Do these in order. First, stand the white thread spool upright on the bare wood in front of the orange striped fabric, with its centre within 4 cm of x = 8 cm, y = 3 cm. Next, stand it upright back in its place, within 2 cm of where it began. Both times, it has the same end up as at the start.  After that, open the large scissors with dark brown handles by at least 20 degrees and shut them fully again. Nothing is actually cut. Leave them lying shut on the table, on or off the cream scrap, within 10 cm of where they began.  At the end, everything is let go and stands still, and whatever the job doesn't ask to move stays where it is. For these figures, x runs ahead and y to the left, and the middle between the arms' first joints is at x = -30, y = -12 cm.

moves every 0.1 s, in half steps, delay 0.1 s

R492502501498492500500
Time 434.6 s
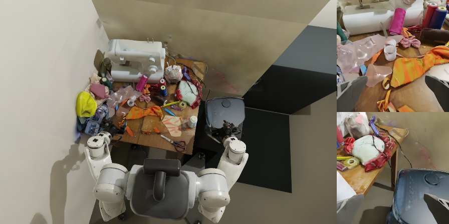C569 R572768330483558580598501520082e554757214 L422768336526558577595499468083e426755215

R484504503498484498500
R473506508496472496500
R465508509496462496500
R465508509496460496500
R463510509494460496500
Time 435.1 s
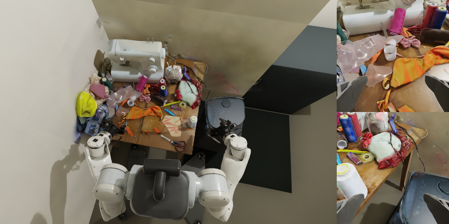C569 R565769331466561571590499544082e565754217 L422768336526558577595499468083e426755215

R463510509494460496500
R463510509494460496500
R463510509494460496500
R463508511494458496500
R463508511494460496500
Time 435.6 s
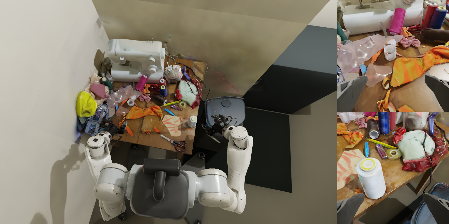C569 R555771333445566551567499574082e580749226 L422768336526558577595499468083e426755215

R463508511494460496500e566458555
R463508509494460496500e566452555
R471512508494462494500
R475508506496472496500
R481502509498480498500e529468536
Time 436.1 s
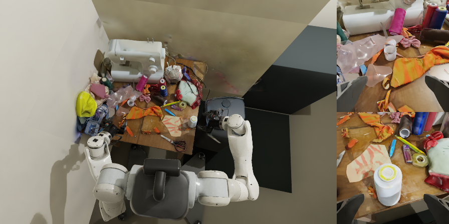C569 R547773335435570528540500592082e592741239 L422768336526558577595499468083e426755215

R492500505500490498500e525472518
R502502502
hold
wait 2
R484518503
R467536507
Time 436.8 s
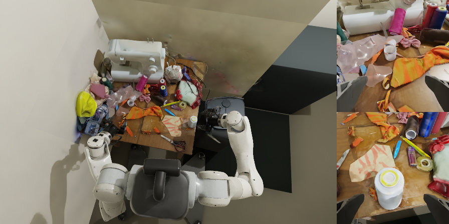C569 R545774336434571526536499593082e595739243 L422768336526558577595499468083e426755215

R453544508
R455544511e489510515
R463534509e495504514
R475524508
R489510507500500502460
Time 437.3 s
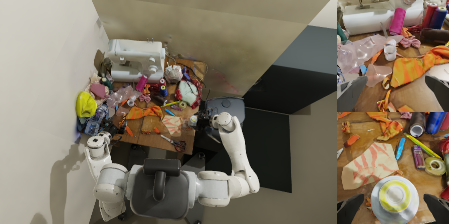C569 R536784337434571525536500593082e592742244 L422768336526558577595499468083e426755215

R496502504500500502460
R500500502500500500466
R500498502500500500485
R500498502500500500486
R500498502500500500486
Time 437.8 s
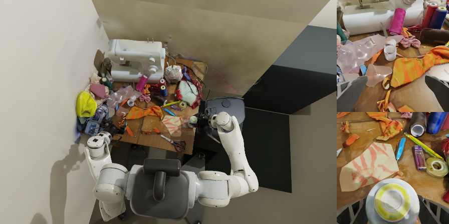C569 R535784338434571525536500593050e592742245 L422768336526558577595499468083e426755215

R500486500
R500472500
R500464502
R500466502
R500480502
R500490502
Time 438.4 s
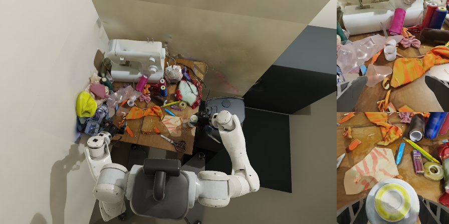C569 R535778338434571525536500593050e592741246 L422768336526558577595499468083e426755215

hold
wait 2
R472498502
R446498502
R404498500
R383498503
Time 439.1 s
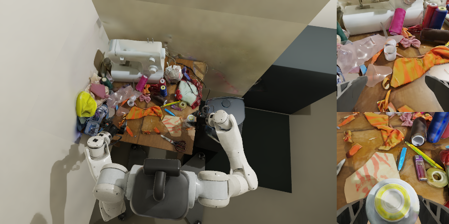C569 R526778338435571526537501593050e589744249 L422768336526558577595499468083e426755215

R367496502
R369496502
R368496500
R367496502
R367496502
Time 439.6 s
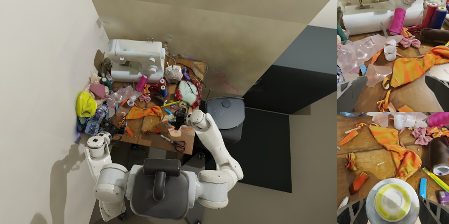C569 R493778339434571526536500593050e574752259 L422768336526558577595499468083e426755215

R371498502
R371500502
R371500502e397518530
R386504501e402514520
R396506498
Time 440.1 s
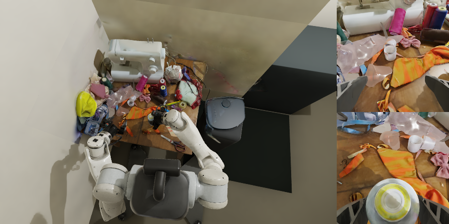C569 R462778340434570525536500593050e554757267 L422768336526558577595499468083e426755215

R438522501
R470534498
R494536500
R496524496
R498512500500500500532e487506487
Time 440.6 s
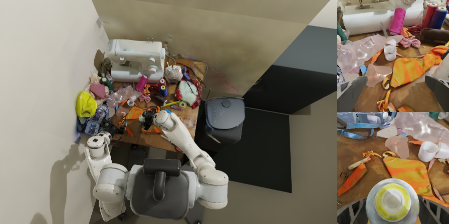C569 R454783340434571525536500593050e544758267 L422768336526558577595499468083e426755215

R498506500500500500532e489504491
R498502498498500502524
R500504498498500500506
R502504500
hold
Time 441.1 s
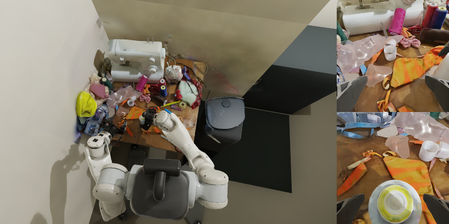C569 R453784340434570525536501593081e544758266 L422768336526558577595499468083e426755215

hold
R512488495
R523476490
R525468492
R523470492
R514480497e503504490
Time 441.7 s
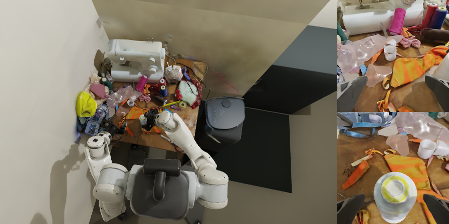C569 R458780338434571525536501593081e546758266 L422768336526558577595499468083e426755215

R504490500e493504491
R496498498
hold
hold
hold
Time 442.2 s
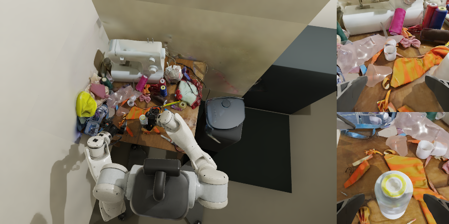C569 R459779338434571525536501593081e546758265 L422768336526558577595499468083e426755215

hold
R487510507
R477522512
R477530512
R481526509
R490514505500500500460e479504492
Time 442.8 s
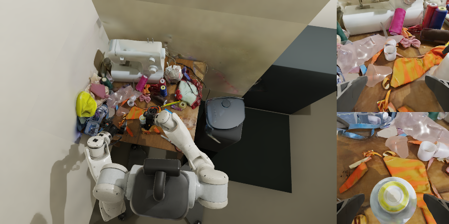C569 R454783340433570525536501593081e543759265 L422768336526558577595499468083e426755215

R496506502500500500460e485504491
R500504500498500500467
R502504500500500500486
R500504500500500500486
R502504500500500500486
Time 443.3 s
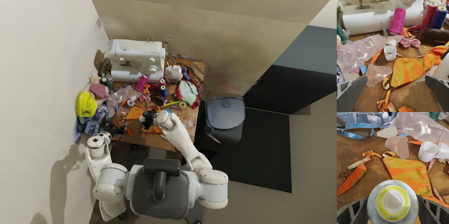C569 R454783340433570525535500594050e540759265 L422768336526558577595499468083e426755215

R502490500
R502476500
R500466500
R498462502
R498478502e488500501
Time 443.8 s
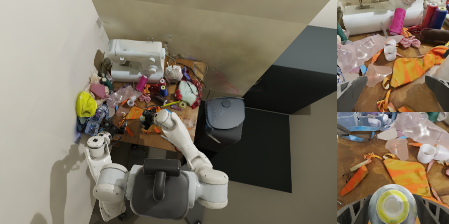C569 R454778340433570525535501593043e540758266 L422768336526558577595499468083e426755215

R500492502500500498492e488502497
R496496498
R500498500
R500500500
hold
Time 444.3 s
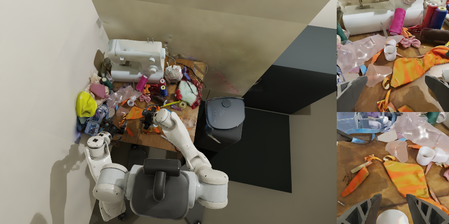C569 R454778340434571525535500593035e539758266 L422768336526558577595499468083e426755215

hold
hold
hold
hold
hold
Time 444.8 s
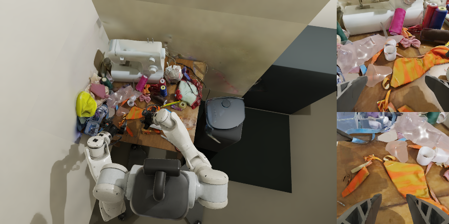C569 R454778340434571525535500594035e540759265 L422768336526558577595499468083e426755215

hold
R521504494500500502540
R539510489502500506540
R564518481503500508533
R578520474503500510514
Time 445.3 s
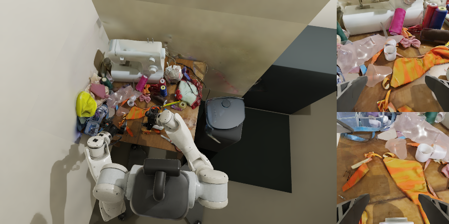C569 R461779338431568526535500594077e544760259 L422768336526558577595499468083e426755215

R586524473503500510505e536514421
R586524473503500510500e530510420
R584524474503502512500
R586522475503502512500
R568520479501502508500
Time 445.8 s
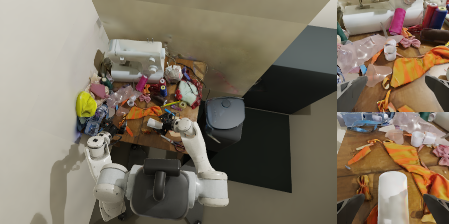C569 R482784332424559528534500594081e553762244 L422768336526558577595499468083e426755215

R549516484500500504500
R523506490
R510502497
hold
hold
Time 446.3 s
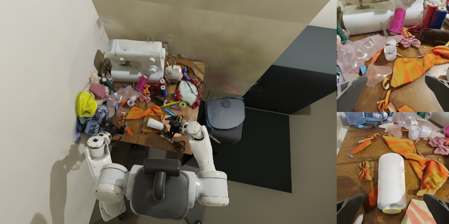C569 R488786330423557528535500594081e556761238 L422768336526558577595499468083e426755215

R482510505500500500488
R465520511500500500488
R449528516500500500493
R444532522
R450530518
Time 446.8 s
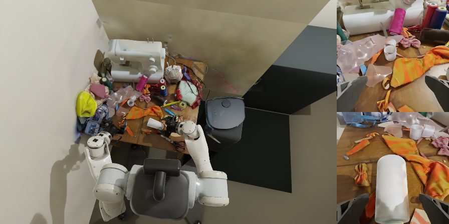C569 R480791333423557529535500594070e552762240 L422768336526558577595499468083e426755215

R461524515
R473518512
R477514508
R488508505500500500467
R494502502500500500467
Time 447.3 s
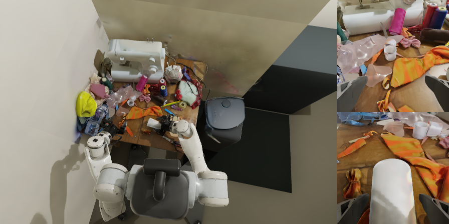C569 R473796335423557528535500594058e547763243 L422768336526558577595499468083e426755215

R500500502500500500480
R500500502500500500485
R498500502500500500485
R498500502500500500485
R500476502
R500452502
R500438502
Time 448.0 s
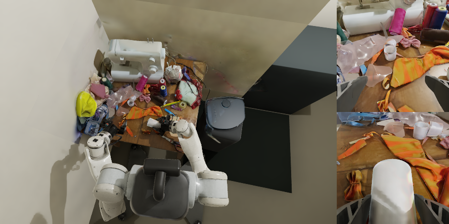C569 R473792335423558528535501594053e547763244 L422768336526558577595499468083e426755215

R500442502
R500466502
R498486502
hold
hold
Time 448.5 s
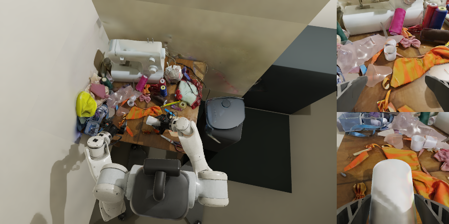C569 R473785336423557528535501594053e550762247 L422768336526558577595499468083e426755215

hold
R512496499507492492490
R524494500511484485490
R540488505518476473490
R546486506523470468490
R550482506525468466490
R552484504525468466490
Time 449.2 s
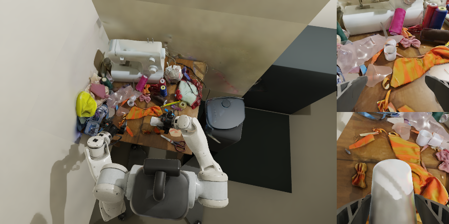C569 R483783336433570522512481597053e561758255 L422768336526558577595499468083e426755215

R552484506525468464490
R550486506525468464490e572452550
R550484506525468466490e574446548
R552488506525468464490
R550490504525468464490
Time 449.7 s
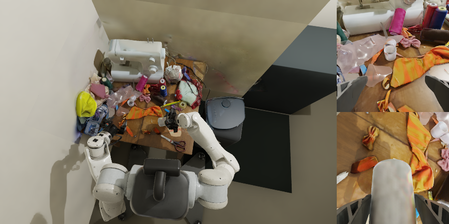C569 R496780337451585522475463589053e576748266 L422768336526558577595499468083e426755215

R550490504525468466490
R552492504523468466490e554442526
R550494504523468466490e556436526
R552496506525468464490
R550498504525468466490
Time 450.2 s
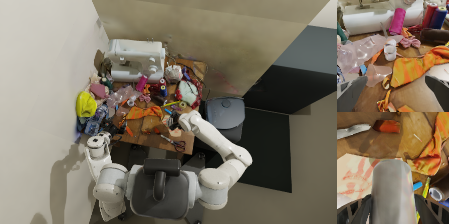C569 R509779338472591530440459568053e588736271 L422768336526558577595499468083e426755215

R550500500523468466490
R552502502521468466490e536454501
R550506502521468466490e536454499
R552508504525468464490
R548510500523468466490
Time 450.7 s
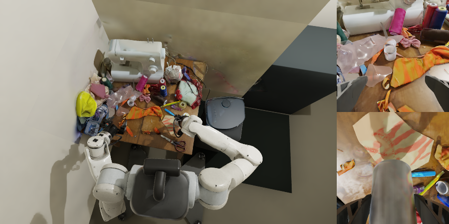C569 R523780339491589544412472539053e596727270 L422768336526558577595499468083e426755215

R548512500521468466490
R550512502523468466490
R550514500521468466490
R541514495516474471490
R531512494512480479490
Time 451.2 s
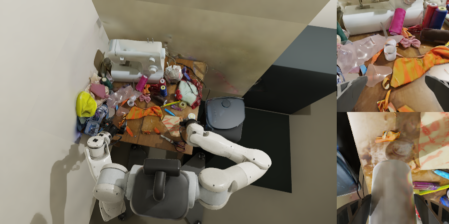C569 R535782340502580560401496510053e601722264 L422768336526558577595499468083e426755215

R515508493505490490490
R504504496
hold
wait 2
R500512498
R500524498
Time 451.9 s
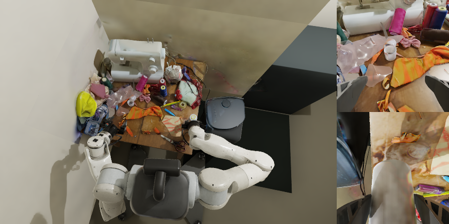C569 R537784340503578562400499505053e603720262 L422768336526558577595499468083e426755215

R502524496
R500516498
R500512500
R500512500
R502508500500500498530
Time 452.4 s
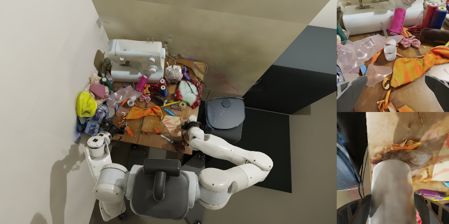C569 R537788339503578562400500505053e602721262 L422768336526558577595499468083e426755215

R502504500500500500530
R502502498500500500522
R504502498
hold
hold
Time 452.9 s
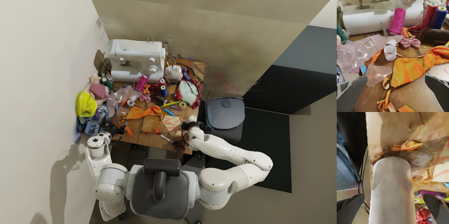C569 R537788339503578562400500505081e603721261 L422768336526558577595499468083e426755215

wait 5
R498492478
R497482456
R491478435493512510500
R488476429489524517500
R484482443486532525460
R483490459484536527460
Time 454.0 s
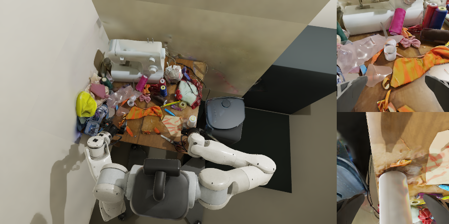C569 R536784325504583556403490521068e604720258 L422768336526558577595499468083e426755215

R486494471484540527460
R484496475484540529478
R486498479484540529490
R487498481484540529500
R488498479484540529500
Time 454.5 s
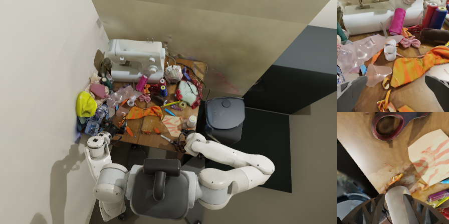C569 R532784317499591541422474557027e604722258 L422768336526558577595499468083e426755215

R487500481484540529500
R487502481484540529500
R489502481484540529500
R492504479482542529500e509488485
R492506479482542529500e510488481
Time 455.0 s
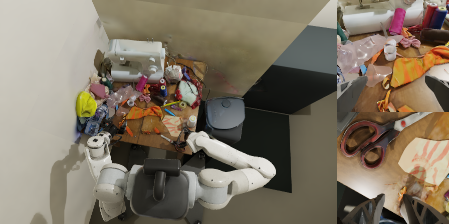C569 R529784311486595527458469585027e604722254 L422768336526558577595499468083e426755215

R491506481484540527500
R490508477484540527500
R490512475482542529500
R490514475482542529500
R492516475482542527500
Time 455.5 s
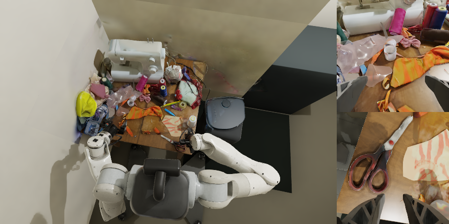C569 R525786305470593521499478598027e606721246 L422768336526558577595499468083e426755215

R490516473482542527500
R490516471482540527500
R490518471482540527500e489516433
R492514479486530521500e486518443
R495510484489522515500
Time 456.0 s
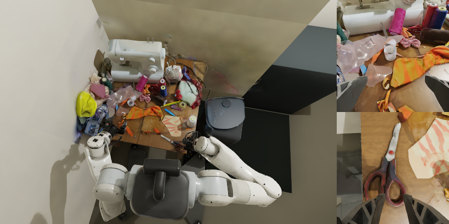C569 R522790299456588519535497594027e605722234 L422768336526558577595499468083e426755215

R498504494495512508500
hold
hold
hold
hold
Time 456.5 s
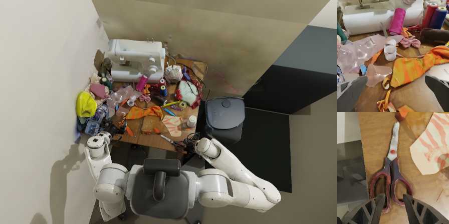C569 R522790298454587520540500592027e603725230 L422768336526558577595499468083e426755215

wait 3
R492516503
R483534507500504500500
R479538508
R481534507
R487524507
R490520505
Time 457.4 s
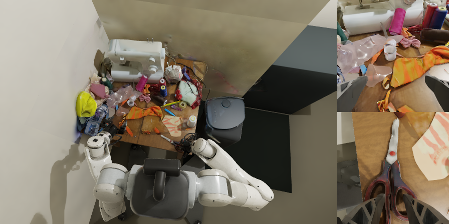C569 R517798299454587521542500591027e600731231 L422768336526558577595499468083e426755215

R496510504500500500479
R500504502500500500479
R502500502500500500489
R502500502500500500491
R502500502500500500491
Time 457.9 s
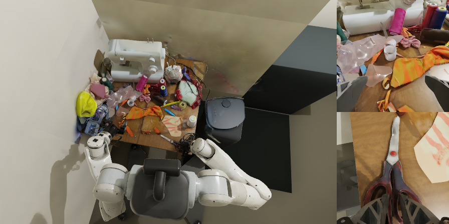C569 R517799300454586521542500591015e599732231 L422768336526558577595499468083e426755215

R502500502500500500491
R500490500
R500480500
R498482500
R498492500
hold
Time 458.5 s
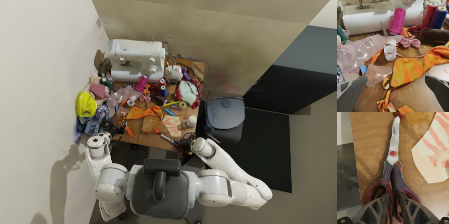C569 R517797300454586521542500591015e600731232 L422768336526558577595499468083e426755215

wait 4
R517502507500498500490
R535504515
R533514515
R514522505
R502516498
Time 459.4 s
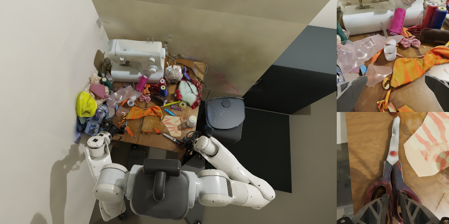C569 R521799302454586520541500591015e602729232 L422768336526558577595499468083e426755215

R500506498
hold
hold
R500502502500498500540
R498502502500498500540
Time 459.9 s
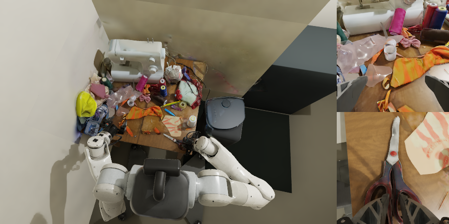C569 R521799302454586520540501592024e601729232 L422768336526558577595499468083e426755215

R498502502500500498540
R496502502500500500538
R494500504500500500525
R494500504500500500511
R494500502
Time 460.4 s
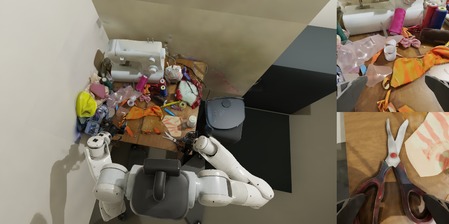C569 R520799302454587520541500591081e601730233 L422768336526558577595499468083e426755215

R494500502
R494502502
R494502504
hold
Re505494508
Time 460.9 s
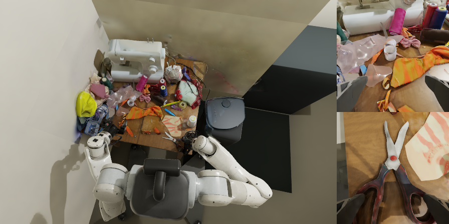C569 R519799303454586520541500591081e600731233 L422768336526558577595499468083e426755215

Re506494506
hold
hold
hold
hold
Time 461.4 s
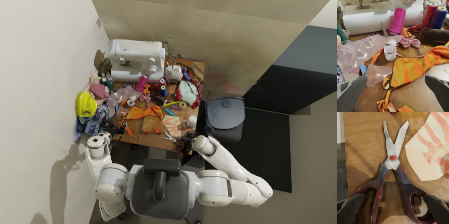C569 R519800303454587520541500591081e601731234 L422768336526558577595499468083e426755215

hold
hold
R502500498500498500460
R506500498500496500460
R508500501500496500460
R508500503500498500460
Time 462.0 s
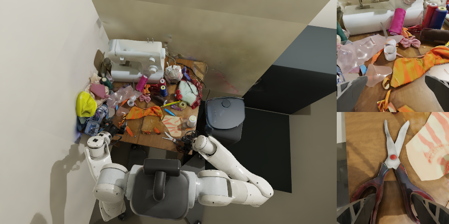C569 R520800303453586519538500592037e601730234 L422768336526558577595499468083e426755215

R506500502500500500469
R502500500500500500485
R500500500500500500491
R500500498500500500491
R500500498500500500491
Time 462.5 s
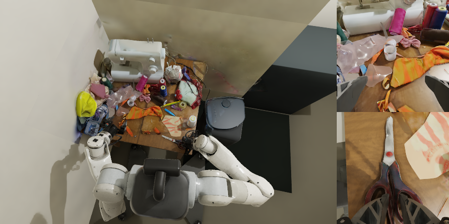C569 R520800303453586519538500592016e601730235 L422768336526558577595499468083e426755215

hold
R500500500500500500514
R500500500500500500509
R500500500500500500506
hold
hold
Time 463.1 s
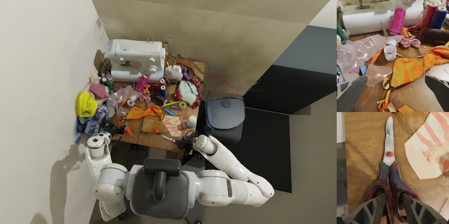C569 R520800303453586519538500592025e602728234 L422768336526558577595499468083e426755215

hold
R508484497
R517470493
R521456494502500498540
R519450493500500500540
R519432493500500500540
R523420494502500498524
